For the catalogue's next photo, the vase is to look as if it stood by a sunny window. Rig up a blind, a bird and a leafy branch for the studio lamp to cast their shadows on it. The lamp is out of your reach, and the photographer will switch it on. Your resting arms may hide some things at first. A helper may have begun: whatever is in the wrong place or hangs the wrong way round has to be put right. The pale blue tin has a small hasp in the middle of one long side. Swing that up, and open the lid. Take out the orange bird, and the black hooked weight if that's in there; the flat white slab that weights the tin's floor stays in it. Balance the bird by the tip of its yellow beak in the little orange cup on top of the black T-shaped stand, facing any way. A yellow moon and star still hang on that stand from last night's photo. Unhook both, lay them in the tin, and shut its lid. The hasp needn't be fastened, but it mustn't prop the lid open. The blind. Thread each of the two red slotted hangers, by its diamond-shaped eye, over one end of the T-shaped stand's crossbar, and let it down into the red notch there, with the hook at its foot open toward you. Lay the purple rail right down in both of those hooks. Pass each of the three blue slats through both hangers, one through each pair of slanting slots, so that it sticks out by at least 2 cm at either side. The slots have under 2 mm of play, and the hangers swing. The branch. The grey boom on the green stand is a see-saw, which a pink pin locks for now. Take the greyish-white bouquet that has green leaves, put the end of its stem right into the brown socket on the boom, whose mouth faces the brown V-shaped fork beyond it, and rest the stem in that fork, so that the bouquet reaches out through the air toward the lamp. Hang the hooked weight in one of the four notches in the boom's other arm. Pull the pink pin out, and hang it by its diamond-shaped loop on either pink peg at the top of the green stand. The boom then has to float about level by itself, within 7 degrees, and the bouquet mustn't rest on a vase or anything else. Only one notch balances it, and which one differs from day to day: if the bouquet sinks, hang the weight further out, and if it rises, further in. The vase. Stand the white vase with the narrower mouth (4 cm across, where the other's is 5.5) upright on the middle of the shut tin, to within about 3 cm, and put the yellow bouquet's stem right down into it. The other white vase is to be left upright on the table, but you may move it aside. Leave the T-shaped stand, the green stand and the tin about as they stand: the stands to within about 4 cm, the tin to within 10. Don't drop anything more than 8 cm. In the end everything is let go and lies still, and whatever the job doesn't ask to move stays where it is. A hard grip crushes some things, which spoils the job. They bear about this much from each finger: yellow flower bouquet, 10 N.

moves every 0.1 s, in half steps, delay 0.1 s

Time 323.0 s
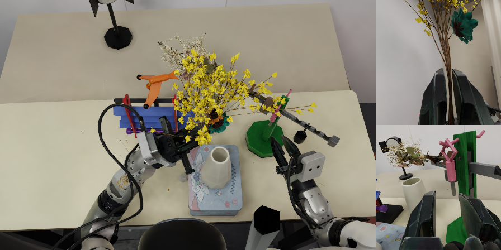C563 R551672332466500594593518533022e577643265 L509630318578440519531511406006e448684282

L552512499492526506500
L532510502494516504500
L526508501492514502500
L522506501492514500500
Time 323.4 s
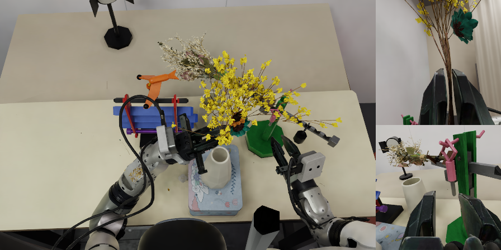C563 R551672332466500594593518533022e577643265 L517632317582443510519510402006e453683286

L524504499492514500500
L518504501494512500500
L516502501494510500500
L514502503494510500500
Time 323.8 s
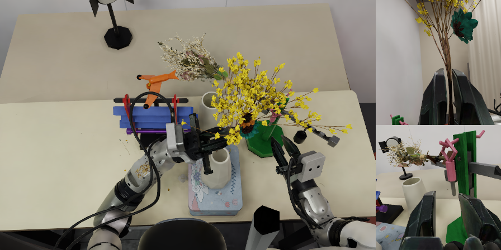C563 R551672332466500594593518533022e577643265 L521633317583445506512507401006e455682287

L514502501494510498500
L514502501494510498500
L510500501494506498500
L502496502
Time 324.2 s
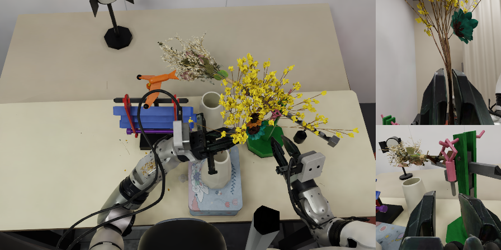C563 R551672332466500594593518533022e577643265 L524634316584445503507505400006e457682288

L500496502
L498496502
L498496502
L498496502
L498496502
hold
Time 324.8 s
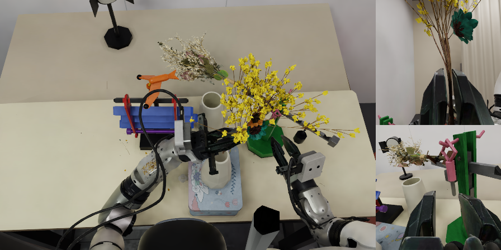C563 R551672332466500594593518533022e577643265 L524633316583445502505504400006e457682288

hold
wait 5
L494514502
L490530501496500496500
L486544501
